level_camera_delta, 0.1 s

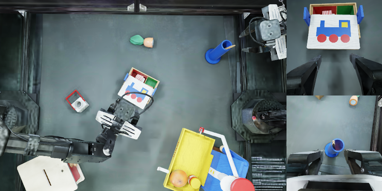R 344 639 241, -51 86 2, -21 -15 97, 36. L -28 768 40, 31 71 63, 90 0 -45, 54. Camera 835, 4 99 11, 100 -4 0

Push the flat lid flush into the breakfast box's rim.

R500500500500500500499 L504508511500500499501
